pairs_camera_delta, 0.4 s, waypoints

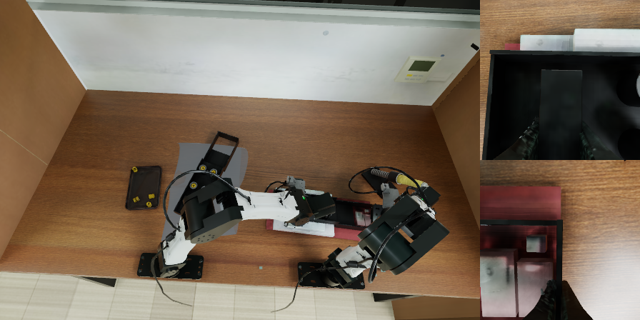R 471 198 925, 2 24 97, 99 12 -5, 3. L 163 153 912, 3 1 100, 99 12 -4, 23. Camera 925, 2 -52 -85

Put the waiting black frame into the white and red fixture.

R: position x=-3 y=+5 z=+8 rotation rx=+2.2 ry=+0.0 rz=+0.0 grip=-3 | L: position x=-2 y=+5 z=+11 rotation rx=+2.1 ry=+0.2 rz=-0.7 grip=-22
